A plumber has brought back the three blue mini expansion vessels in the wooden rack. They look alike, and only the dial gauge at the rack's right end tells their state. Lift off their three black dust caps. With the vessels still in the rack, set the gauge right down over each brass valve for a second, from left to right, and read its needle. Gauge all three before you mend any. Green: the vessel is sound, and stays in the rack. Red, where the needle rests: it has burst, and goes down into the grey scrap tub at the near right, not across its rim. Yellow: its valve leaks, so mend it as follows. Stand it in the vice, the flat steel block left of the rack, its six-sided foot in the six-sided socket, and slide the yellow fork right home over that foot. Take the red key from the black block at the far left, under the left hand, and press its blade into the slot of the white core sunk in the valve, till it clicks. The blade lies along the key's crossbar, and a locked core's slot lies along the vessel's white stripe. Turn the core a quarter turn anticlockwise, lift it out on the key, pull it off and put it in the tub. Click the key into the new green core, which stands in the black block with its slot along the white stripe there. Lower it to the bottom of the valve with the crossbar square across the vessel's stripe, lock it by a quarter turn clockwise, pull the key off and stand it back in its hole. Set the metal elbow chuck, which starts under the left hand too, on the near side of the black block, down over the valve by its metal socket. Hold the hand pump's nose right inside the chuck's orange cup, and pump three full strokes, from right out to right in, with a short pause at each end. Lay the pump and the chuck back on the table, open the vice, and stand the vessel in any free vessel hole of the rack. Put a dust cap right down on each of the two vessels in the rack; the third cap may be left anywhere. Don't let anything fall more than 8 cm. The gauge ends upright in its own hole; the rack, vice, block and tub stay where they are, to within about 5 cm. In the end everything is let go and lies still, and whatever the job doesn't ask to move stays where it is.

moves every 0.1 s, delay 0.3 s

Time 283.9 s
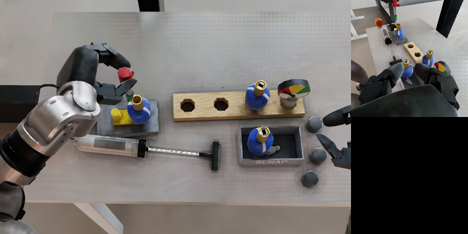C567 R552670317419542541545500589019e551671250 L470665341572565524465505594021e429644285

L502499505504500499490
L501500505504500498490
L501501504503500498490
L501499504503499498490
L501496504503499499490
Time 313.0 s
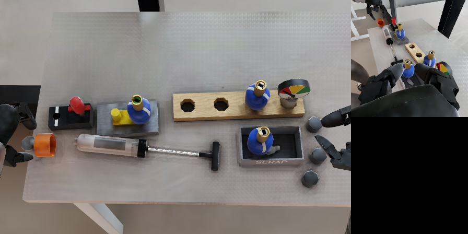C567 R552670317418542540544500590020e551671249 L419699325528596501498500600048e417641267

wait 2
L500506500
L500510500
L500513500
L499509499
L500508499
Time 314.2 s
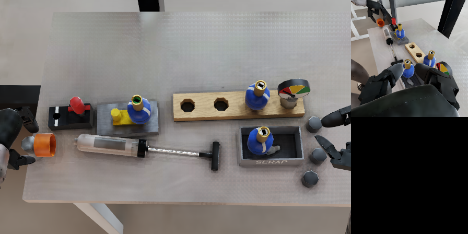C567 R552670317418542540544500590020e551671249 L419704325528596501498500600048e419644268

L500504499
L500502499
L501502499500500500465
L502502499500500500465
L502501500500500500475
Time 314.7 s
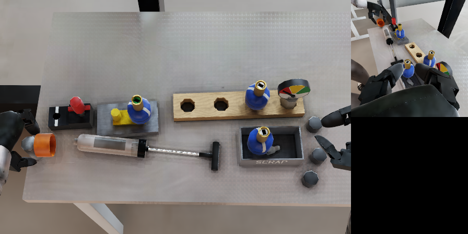C567 R552670317418542540544500590020e551671249 L418706325527596501498499600048e420646268

L501501500500500500489
L500501500500500500489
L501501500500500500489
hold
hold
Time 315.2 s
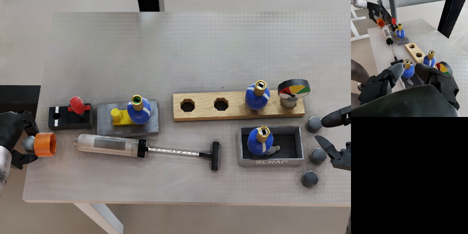C567 R552670317418542540544500590020e551671249 L418707325527596502497499600030e419646268

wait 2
L500491499
L500482499
L500465500
L499452502
L501443504
L505442505
L518448510502504498490
L530454514502508499490
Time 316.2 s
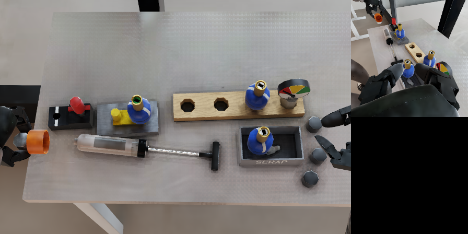C567 R552670317418542540544500590020e551671249 L418696324525597499498501600030e417638266

L539469516502510499490
L538481515502510500490
L536488515502509501490
L537489516502510501490
L536490516502510502490
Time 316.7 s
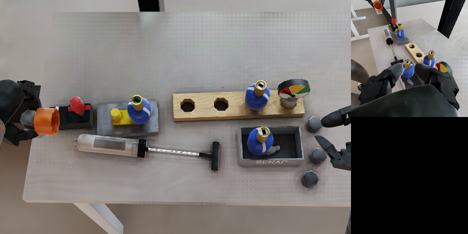C567 R552670317418542540544500590020e551671249 L429679327528596497507501600030e416629265

L536492515502510502490
L534491516502509502490
L536491516502510501490
L536491516502510501490
L534491516503509501490
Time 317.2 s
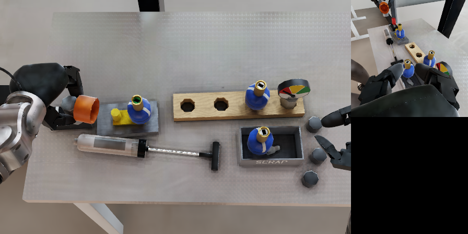C567 R552670317418542540544500590020e551671249 L447677333527596492523501597030e419634274

L533491516503508501490
L528491515503507501490
L517492511502505501490
L513492510502504501490
L514491509503504500490
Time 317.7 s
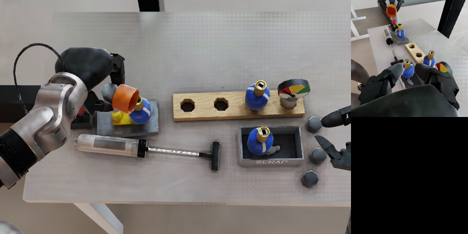C567 R552670317418542540544500590020e551671249 L464676338526596488538501593030e425637283

L515491509503504500490
L510494508503503500490
L508497507503503500490
L505497506503502499490
L504497506504501499490
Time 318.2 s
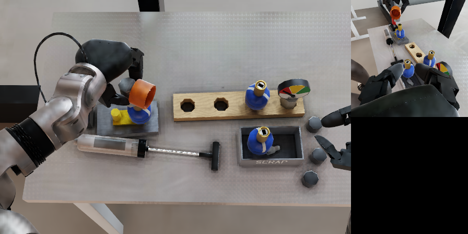C567 R552670317418542540544500590020e551671249 L470677341524596486543502590030e430638288

L502499506504500499490
L501501505503500500490
L501501504503501500490
L501498504503501499490
L501495504503501499490
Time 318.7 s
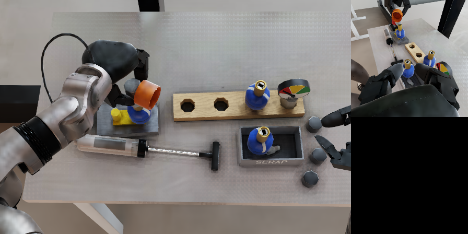C567 R552670317418542540544500590020e551671249 L472679341524596486544502590030e431639289

L502493505503500499490
L502492504503500499490
L501492504503500499490
L501492504
L501493504
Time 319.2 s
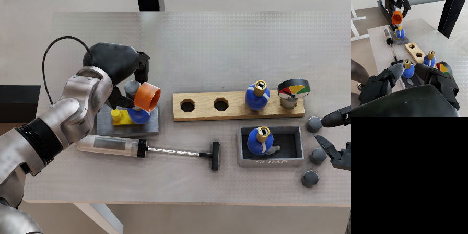C567 R552670317418542540544500590020e551671249 L472681341524596486544502590030e432640288

L501494503
L500496502
L500497502
L500498501
hold
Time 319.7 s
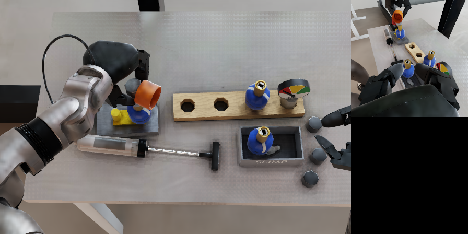C567 R552670317418542540544500590020e551671249 L472680342524596488545500590030e432640289

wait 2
L499502500
L498505501499499500490
L498504501
L499504500
L501504498
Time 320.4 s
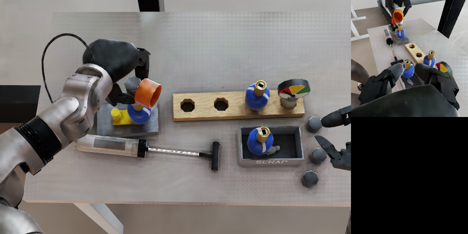C567 R552670317418542540544500590020e551671249 L472679343525596489544499590030e432640289

L501503498
L501503498
L501503498
L501503498
L500502499
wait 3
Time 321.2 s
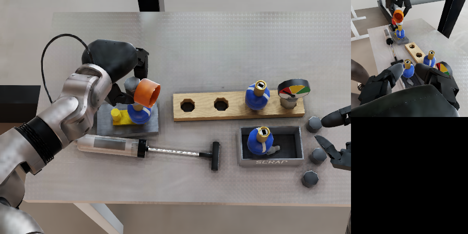C567 R552670317418542540544500590020e551671249 L471680343525596488544500590030e432640289

hold
L501500500
hold
L501502500
L500504500
L500506500
L500507500
L500504501
L499502501
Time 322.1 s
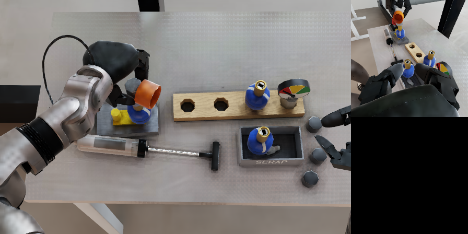C567 R552670317418542540544500590020e551671249 L472681343525596488544500590030e432640289

hold
hold
hold
L500504500
L500507500
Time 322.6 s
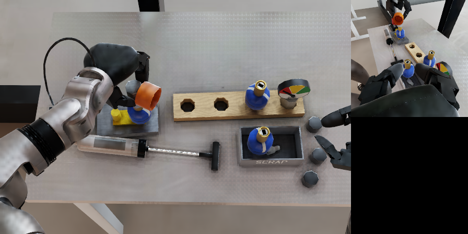C567 R552670317418542540544500590020e551671249 L472682343525596487544500590030e432641289

L500508500
L500508501
L499508501
L500509500
L500506500
L500503500
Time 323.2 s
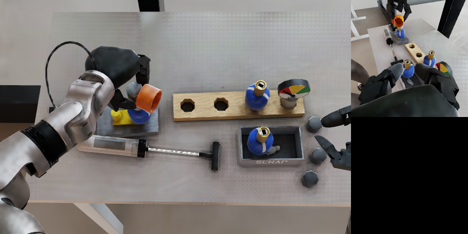C567 R552670317418542540544500590020e551671249 L472685343525596488544500590030e433643289

hold
hold
hold
L500501500500501500526
L500501500500501500526
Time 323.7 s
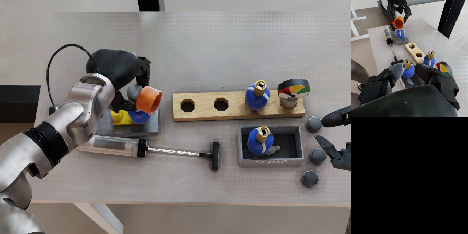C567 R552670317418542540544500590020e551671249 L472687343525596488544500590030e433643289

L500501500500500500520
L500501499499500500514
L500500499499500500510
L500500499500500500507
L500500499500500500506
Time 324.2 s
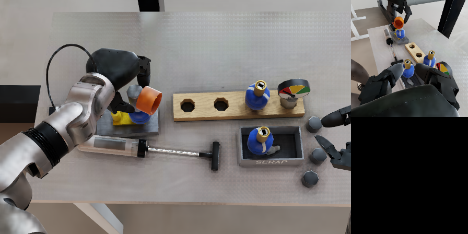C567 R552670317418542540544500590020e551671249 L472687343525596488544499590042e433643289

L500500500500500500505
L499500501500500500505
L499490501500500500505
L500480500500500500505
L500462498500499500505
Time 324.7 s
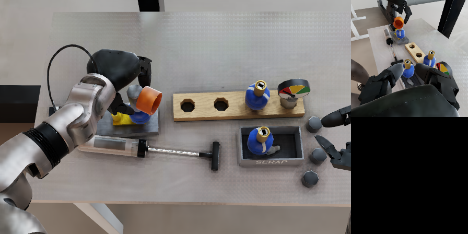C567 R552670317418542540544500590020e551671249 L472687342525596488544500590045e433643289

L500449497501499499505
L494456485507494500506
L489471474511490500506
L492485477510492500505
L492496477512492500505
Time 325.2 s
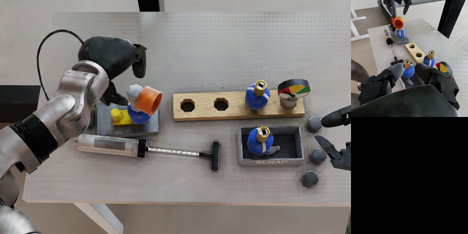C567 R552670317418542540544500590020e551671249 L470675342524597490543499590046e430638288

L488506475514489501505
L488507477512490501505
L488505478515490501506
L485509477516489502506
L485509479514490502505
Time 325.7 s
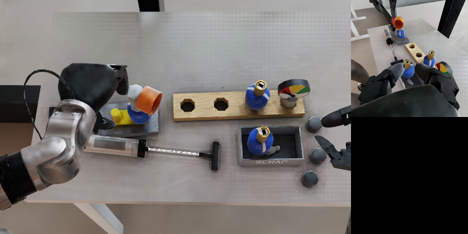C567 R552670317418542540544500590020e551671249 L464673330522597507529487595047e422638279

L488513487514491502506
L489522490513492502506
L490528490511492502505
L492529498507495502505
L497527504504498501505
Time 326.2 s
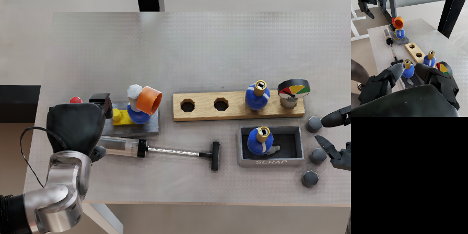C567 R552670317418542540544500590020e551671249 L459680321518595527516470594048e420645271

L499525506502500501505
L500522503501501501505
L499519502500501501505
L500516501500501500505
L501514500
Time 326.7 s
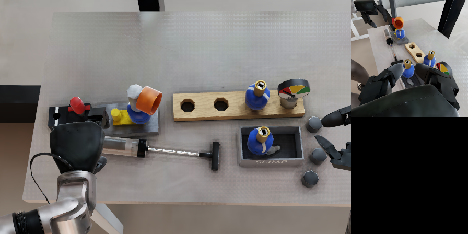C567 R552670317418542540544500590020e551671249 L457691321515592536510462592049e423653267

L501512499
L501511499
L501511499
L502511499
L501508498
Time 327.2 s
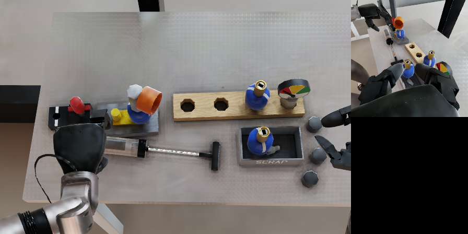C567 R552670317418542540544500590020e551671249 L456697323515592537510462592049e424655267

L501505498
L501503497
L502503497
L502503497
L502502497
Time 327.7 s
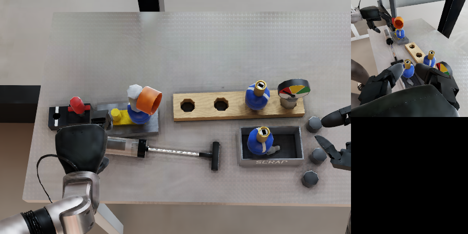C567 R552670317418542540544500590020e551671249 L456699324515592537510462592049e425657267

L501502497
L501501498
hold
hold
hold
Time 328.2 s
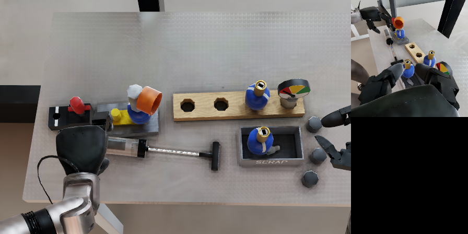C567 R552670317418542540544500590020e551671249 L456700323515592536511462592049e425657267

hold
L509503499
L517505497
L524508497
L522508499
L514506500
L506509503
L502512506
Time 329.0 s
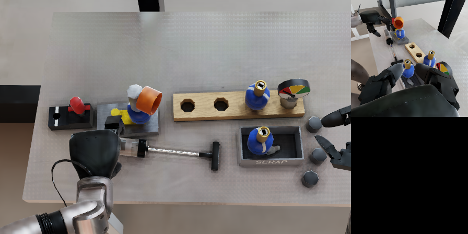C567 R552670317418542540544500590020e551671249 L463702322517592536511462592049e429660268

L503514507
L502510505
L501508505
L501507505
L501508505
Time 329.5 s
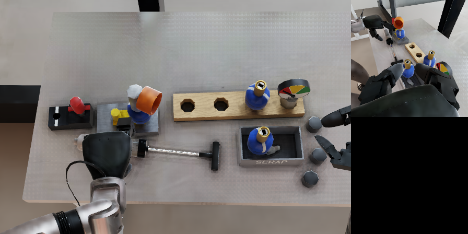C567 R552670317418542540544500590020e551671249 L466706323515592536511462592049e433664269

L501508504
L501508504
L501506504
L501503503
L500501502
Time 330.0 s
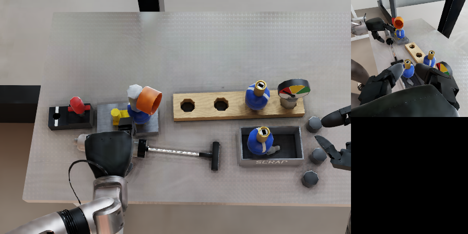C567 R552670317418542540544500590020e551671249 L466710324515592536511462592049e435665270

L501501501499500500464
L501500501499500500464
L501501500499500500473
L501501500499500499485
L501501500499500499485
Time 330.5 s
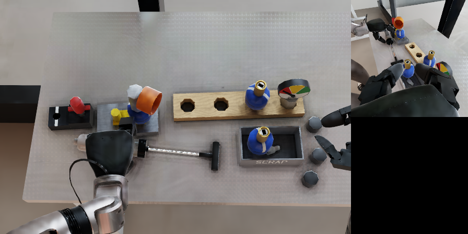C567 R552670317418542540544500590020e551671249 L466710325515592536511462592039e436665270

L501501500499500500485
hold
hold
hold
hold
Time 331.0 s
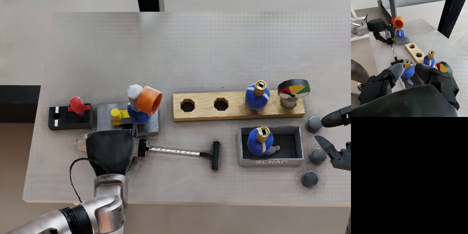C567 R552670317418542540544500590020e551671249 L467711325515592536511462592034e436665271

L500494494
L500488490
L503474482
L506463479501501499490
L511454477502503499490
L516449478502504499490
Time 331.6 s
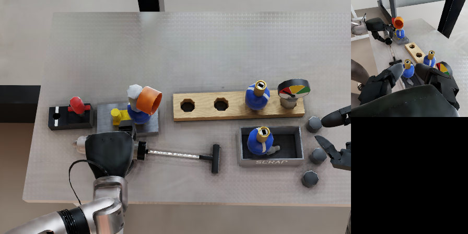C567 R552670317418542540544500590020e551671249 L466709323514593534511464593034e435664270

L525457486502504499490
L530468494502505498490
L520483497501502501490
L509490498e513515491
L503493500502498502490e509514487
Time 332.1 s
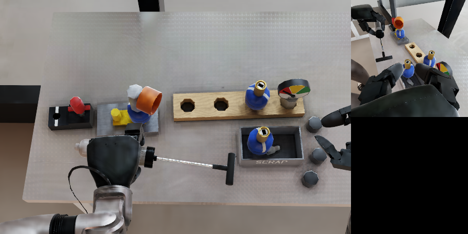C567 R552670317418542540544500590020e551671249 L474691315518593533515464592034e432662272

L502488504507498501490
L499491504506499501490
L499495502503500500490
L500496501
L500497501
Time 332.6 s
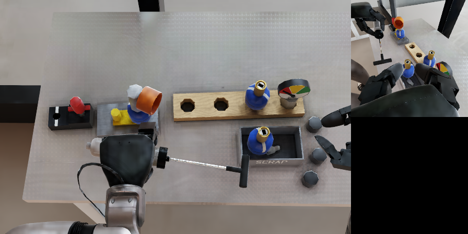C567 R552670317418542540544500590020e551671249 L478689314517593532516465592034e437666271

L500497501
L500498501
L500498501
hold
hold
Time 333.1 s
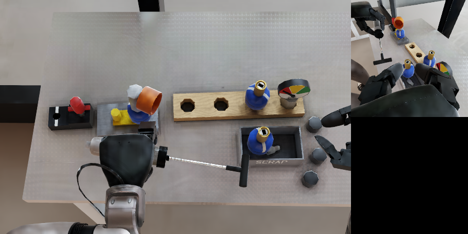C567 R552670317418542540544500590020e551671249 L478688314517593533516464592034e437666271

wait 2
L507496505501499498490
L514493510501499496490
L525490515501498495490
L530490516500498496490
L531490516501498496490
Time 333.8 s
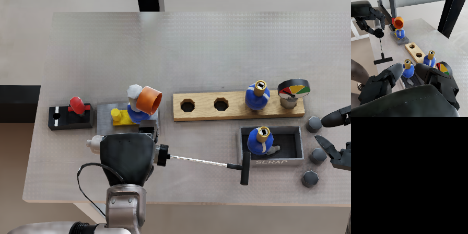C567 R552670317418542540544500590020e551671249 L480687315519592534515463591034e439666272

L531495511501499499490
L535499504499501500490
L540501501499503501490
L525502500
L522502499500503502490
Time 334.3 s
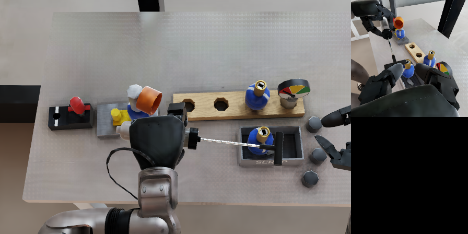C567 R552670317418542540544500590020e551671249 L494683321525590536512461591034e452669277

L523502499e521504492
L520501498e518505490
L514500500500502501490
L508500501500503501490
L514501499499506500490
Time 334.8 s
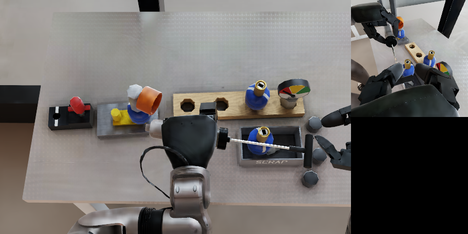C567 R552670317418542540544500590020e551671249 L506683320525590535515461591034e463669277

L515502499499508500490
L513505499498514500490
L512506499498519500490e486504495
L507506500498520499490e481503496
L505503501499519498490
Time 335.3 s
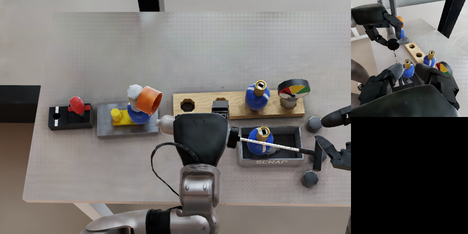C567 R552670317418542540544500590020e551671249 L510683321526590534521460589034e465670275

L501501502499512498490
L500499500498507497490
L499499500498503498490
L496500501
L499500500
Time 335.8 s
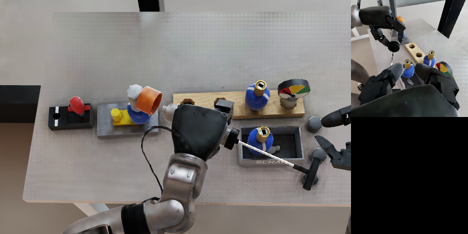C567 R552670317418542540544500590020e551671249 L510685323532591527540461583034e457671274

hold
L503500499
L502500499
L502500499
hold
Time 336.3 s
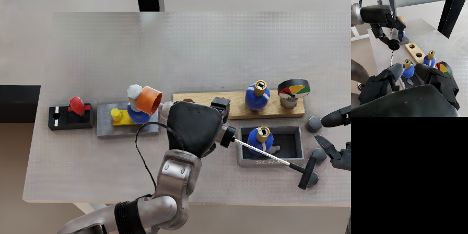C567 R552670317418542540544500590020e551671249 L508685324533591526541461583034e456671275

hold
hold
L497500501503500499490
L493501502506499500490
L489501504505499500490
L488500506503500500490
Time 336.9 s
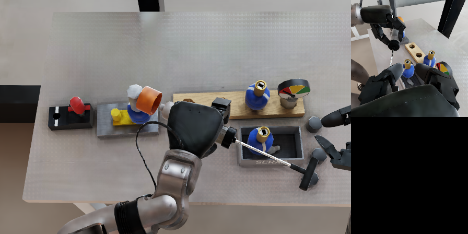C567 R552670317418542540544500590020e551671249 L508685323534591526541461583034e455671275

L488499507
L490500505
L491500504
L491501504
L491501504
